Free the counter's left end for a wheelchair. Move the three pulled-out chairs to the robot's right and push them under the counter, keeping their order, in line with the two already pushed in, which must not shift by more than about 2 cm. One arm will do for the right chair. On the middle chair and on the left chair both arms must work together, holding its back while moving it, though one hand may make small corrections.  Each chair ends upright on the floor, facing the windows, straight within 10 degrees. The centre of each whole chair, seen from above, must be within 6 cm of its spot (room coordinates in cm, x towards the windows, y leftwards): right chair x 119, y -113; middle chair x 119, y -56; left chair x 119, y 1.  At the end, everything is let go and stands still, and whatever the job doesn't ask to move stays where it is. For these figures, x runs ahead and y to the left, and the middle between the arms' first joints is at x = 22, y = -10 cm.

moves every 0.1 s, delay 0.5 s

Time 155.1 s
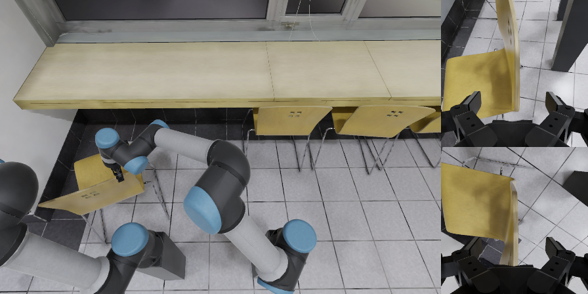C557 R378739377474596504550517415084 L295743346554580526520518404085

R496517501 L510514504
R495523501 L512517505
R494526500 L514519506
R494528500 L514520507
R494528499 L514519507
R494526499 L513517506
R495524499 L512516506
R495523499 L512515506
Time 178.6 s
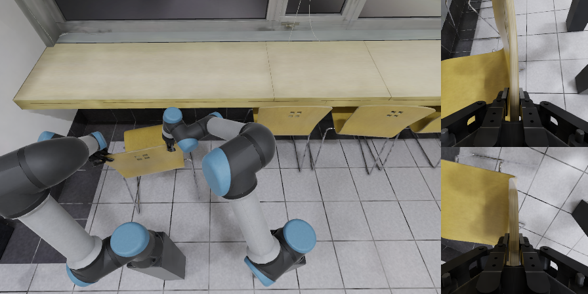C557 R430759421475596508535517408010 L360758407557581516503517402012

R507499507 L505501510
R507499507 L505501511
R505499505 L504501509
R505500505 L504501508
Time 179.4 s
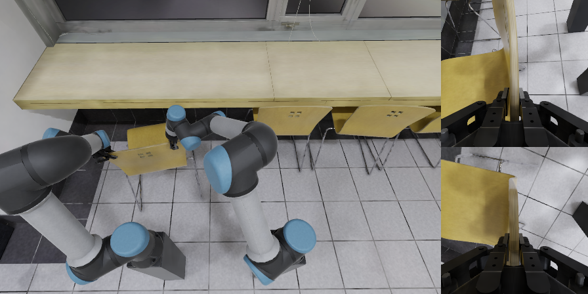C557 R433759424475596508533517407010 L364758411557581515502517402012

R504500504 L503501507
R504500504 L503502507
R503500504 L502502506
R503500503 L502502506
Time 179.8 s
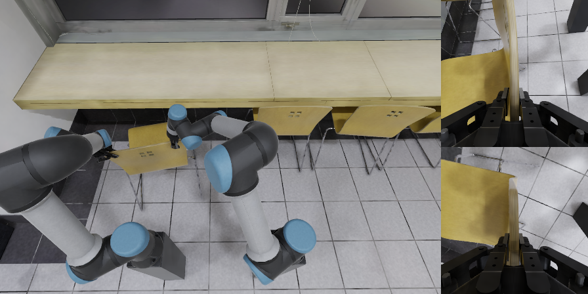C557 R434759425475596508533517407010 L365758412557581515501517402012

R502500503 L502501506
R502500503 L502501506500501500490
R502500503 L501501505
R502500502 L501501505
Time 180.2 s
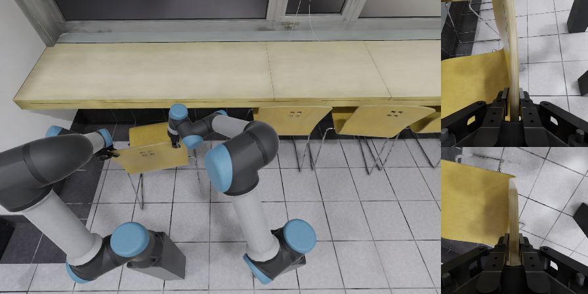C557 R435759426475596508533517407010 L366758414557581515501517402012

R502500502 L501501504
R502500502 L501501504
R502500502 L501501505
R502500503 L502501505
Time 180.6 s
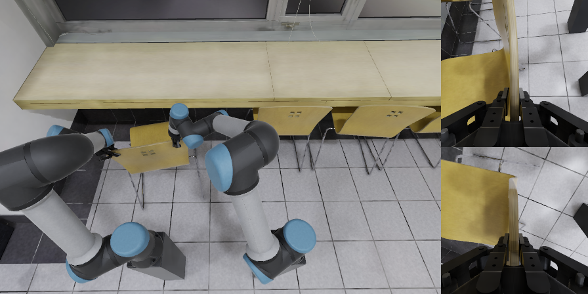C557 R436759427475596509532517407010 L367758414557581515501517402012

R503500503 L502501505
R502500502 L501501505
R501500502 L501501504
L500502503
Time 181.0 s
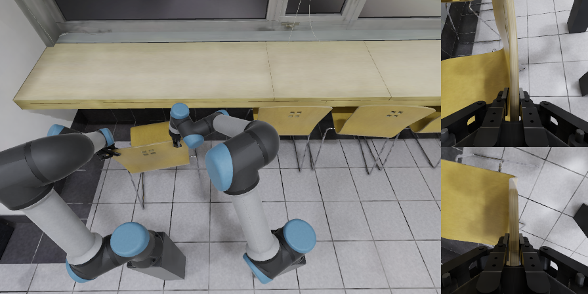C557 R437759427475596509533517407010 L367758415557581514500517402012

L499502503
L499502502
L499501502
L499501502
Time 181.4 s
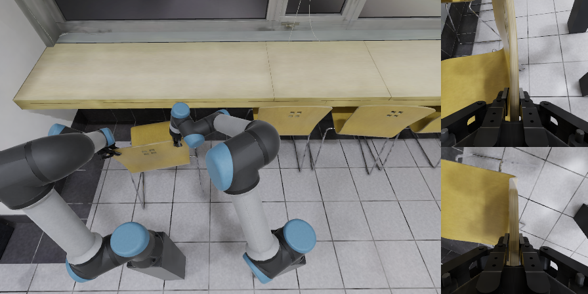C557 R437758428475596509533517407010 L368758416558581514500517401012

L499501502
hold
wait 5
R500500501 L500500500
R501500502 L501500502
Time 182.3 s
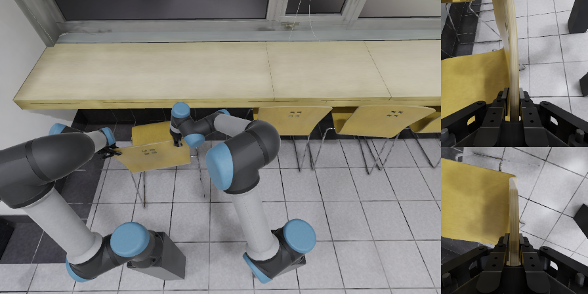C557 R438759428475596508532517407010 L368759417558580514500517402012

R503500503500501500490 L503500503
R504500504 L504500505500501500490
R505500505 L505500506
R506500506 L506500507
R507500506 L507500507
R507500507 L507500508
R507500507 L507500508
R508500507500501500490 L507500508500501500490
R508500507 L507500508
R508501507 L507500508
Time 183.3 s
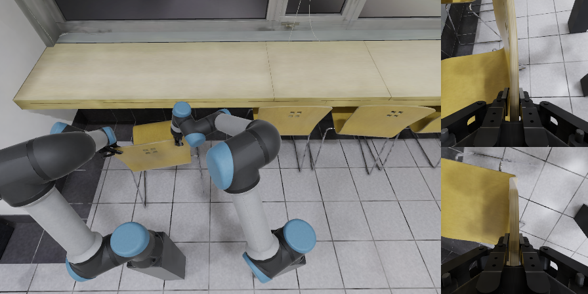C557 R439758429475596509532516407010 L369759418558581514499517402012

R508501507 L507500508
R508501507 L507500508
R508501507 L507500508
R508501507500501500490 L507500508
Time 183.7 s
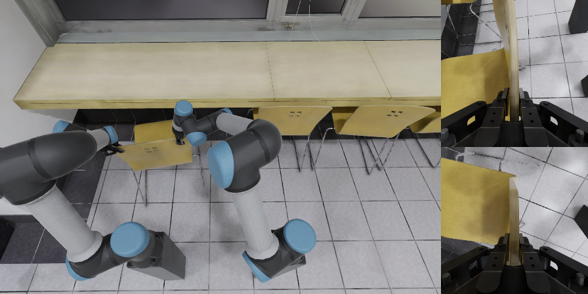C557 R441758431475596509531516406010 L371759420558580513499517402012

R508501507 L507500508500501500490
R508501507 L507500508
R508501507 L507500508
R508501507 L507500508
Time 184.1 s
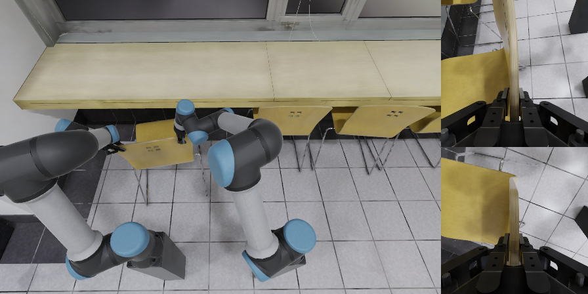C557 R443758432475596509531517406010 L373759422558581513498517402012

R508501507500501500490 L507500508
R508501507 L507500508
R508501507 L507500508
R508501507 L507500508500501500490
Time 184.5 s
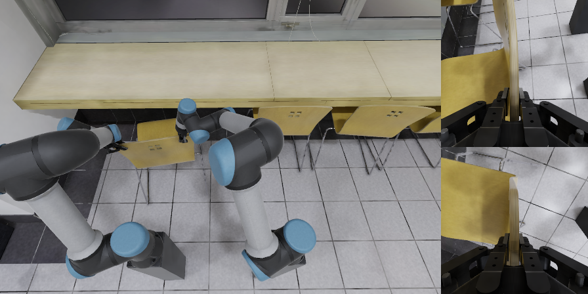C557 R444758434475596509530517406010 L374759424558581513498517402012

R508501507 L507500508
R508501507500501500490 L507500508
R508501507 L507500508
R508501507 L507500508
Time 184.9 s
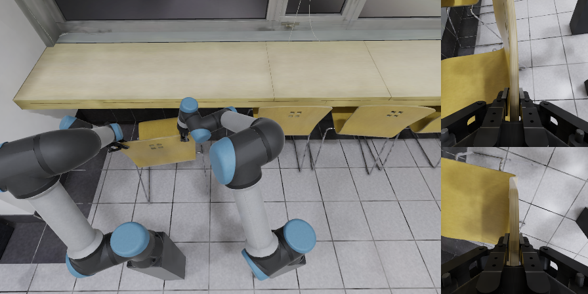C557 R446758436475596509530517406010 L376759426558581513497517402012

R508501507 L507500508
R508501507 L507500508
R508501507500501500490 L507500508500501500490
R508501507 L507500508
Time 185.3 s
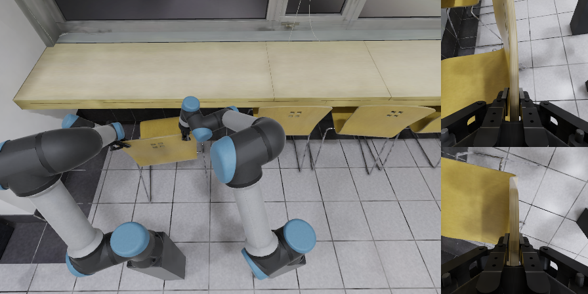C557 R448758437475596509529517406010 L378759428558581512496517402012

R508501507 L507500508
R508501507 L507500508
R508501508500501499490 L507500508
R508500508 L507500508
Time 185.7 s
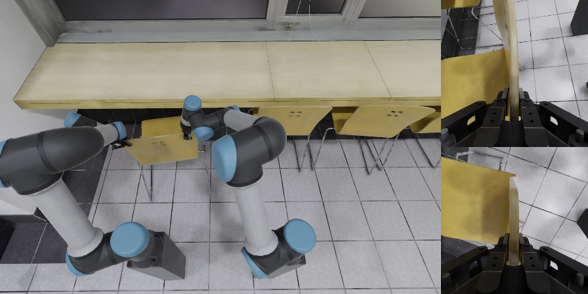C557 R450758439475596509529517406010 L380759430558580512496517402012

R508500508 L507500508
R508500508 L507500508
R508501508 L507500508500501500490
R507501508501501500490 L507500508
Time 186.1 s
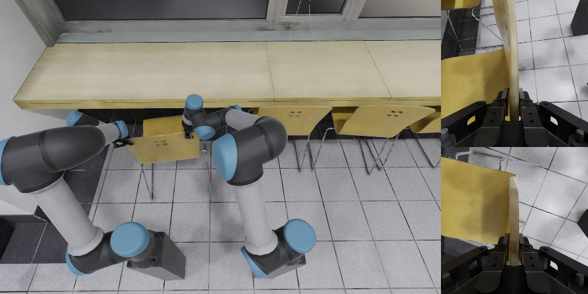C557 R452758440475596509528517406010 L381759432558581512495517402012

R506501506 L505500506
R505501506 L505500506
R505501505 L504500505
R505501505 L504500505
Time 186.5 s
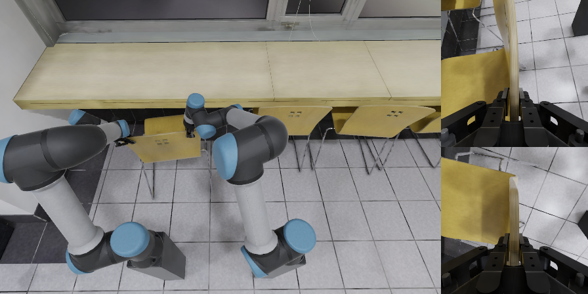C557 R453758442475596509528516405010 L383759434558580512495518402012

R505501505 L504500505
R505501505 L504500505
R505501505 L504500504
R504501504 L504500504
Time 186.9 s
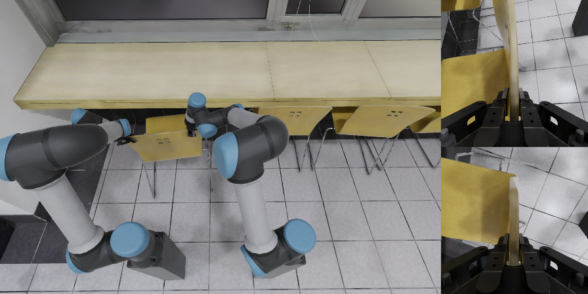C557 R455758443475596510527517405010 L385759435558580511495518402012

R504501504 L503500503
R503501504 L503500503
R503501504 L503500503
R503501504500501500490 L503500503
